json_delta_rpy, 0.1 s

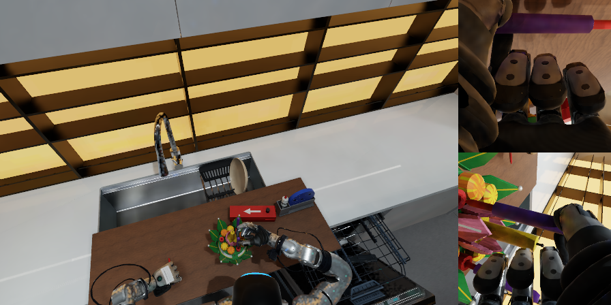R 220 39 225, -41 91 -9, -91 -41 2, 10, tips 15 -94 140, 11 -114 138, 12 -90 92, 28 -90 92, 44 -95 87. L 127 281 46, 8 5 -100, 50 -86 0, 11, tips -5 101 132, -7 122 131, 0 97 84, 14 99 85, 28 102 82. Camera -56 61 1038, 63 1 -78, 1 -100 -1

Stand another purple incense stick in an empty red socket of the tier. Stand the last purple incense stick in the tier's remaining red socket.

{"right": {"position": {"x": 0.1, "y": -0.1, "z": -0.5}, "rotation": {"roll": 0.0, "pitch": 0.3, "yaw": 0.0}, "grip": 0.00}, "left": {"grip": 0.00}}
